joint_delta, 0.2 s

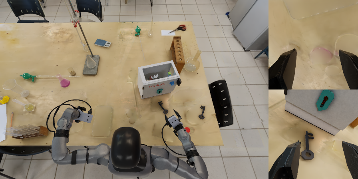R joints 40 -69 -18 -27 41 -7 6, 255 -249 134, 89 29 -34, 42 -81 40, 59. L joints -72 114 -65 -3 -10 -19 -67, 242 313 153, 27 -2 -96, -91 31 -26, 59. Camera -12 -25 1024, 44 1 -90, 0 -100 -1

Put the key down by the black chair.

R565487386471557523528501 L500501499500499499497501
